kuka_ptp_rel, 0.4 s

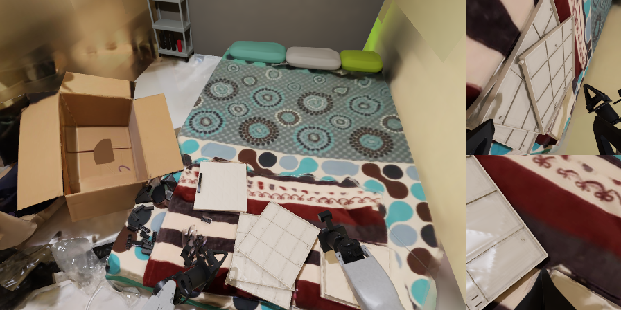R joints 10 -17 5 84 4 -31 8, 523 -323 106, 66 -2 -75, 24 -94 24, 0. L joints -18 18 -14 -90 86 35 -2, 409 87 133, 53 -70 -48, 30 -38 88, 88. Torso joints -434. Base. Camera 159 63 986, 66 -3 -75, -3 -100 1

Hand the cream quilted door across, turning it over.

R: PTP_REL {A1 -4.79, A2 2.15, A3 2.19, A4 -9.69, A5 0.39, A6 5.24, A7 -0.69}
L: GRIP(90.0)
